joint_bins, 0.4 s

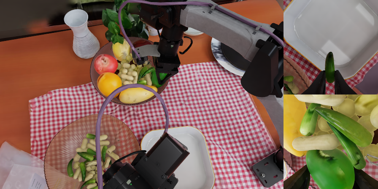R joints 21 140 134 -90 -21 -46, 395 -182 108, -22 29 -93, 88 -36 -32, 48. L joints -71 115 96 -53 2 -5, 144 -33 124, 7 -30 -95, -91 -40 6, 10. Camera 117 25 698, 38 -19 -91, -45 -89 0

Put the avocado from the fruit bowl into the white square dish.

128 122 127 129 127 128 124 119 144 131 138 131 176 14
